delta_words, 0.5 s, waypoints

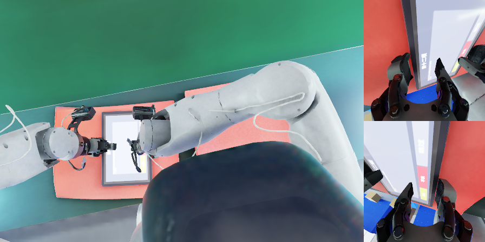R -122 917 45, -30 95 -9, 95 31 5, 47. L -246 914 55, 35 94 3, 93 -35 7, 47. Camera 958, 0 99 15, 100 0 0

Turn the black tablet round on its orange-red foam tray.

R left 12 up 5 near 24 tipnear 2 cw 19 tipleft 1 close 3 L right 13 up 1 away 17 tipnear 1 cw 21 tipright 1 close 2
